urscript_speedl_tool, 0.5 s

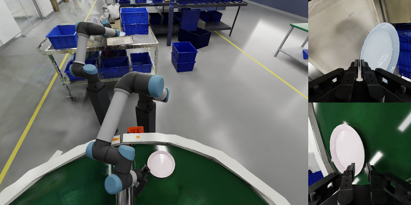R -41 902 350, 45 76 47, -53 65 -55, 24. L -527 758 2139, 21 76 61, 27 -65 71, 6. Camera 976, 0 69 72, 100 -1 0

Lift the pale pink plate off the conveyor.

speedl(in_tool([0.009, 0.007, 0.025, 0.00, 0.00, 0.00]), a=5) # right
rq_move(182) # right
speedl(in_tool([0.003, -0.006, 0.029, 0.00, 0.00, 0.00]), a=5) # left
rq_move(255) # left
